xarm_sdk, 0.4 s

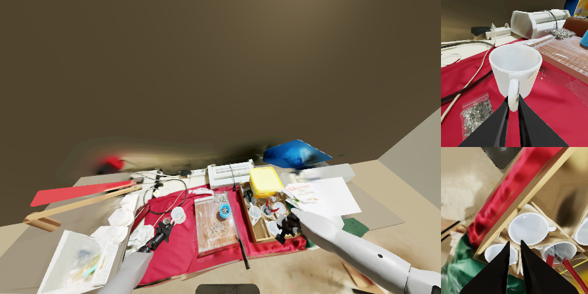R 400 -313 137, 2 1 -100, 67 74 2, 17. L 457 383 49, 83 -42 -38, -45 -89 1, 14. Base. Camera 154 59 1031, 74 0 -67, 0 -100 0
right.set_servo_cartesian([399.9, -312.7, 137.4, 178.8, 0.4, 138.1])
right.set_gripper_position(165)
left.set_servo_cartesian([457.1, 383.1, 48.9, 178.1, -67.7, -24.7])
left.set_gripper_position(128)
base.move(0.0, 0.0, 0.0)

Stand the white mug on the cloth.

right.set_servo_cartesian([398.6, -313.3, 136.4, 178.9, 0.3, 138.2])
left.set_servo_cartesian([459.9, 386.6, 50.3, 179.1, -67.9, -25.1])
left.set_gripper_position(473)
base.move(-0.1, 0.0, 0.0)
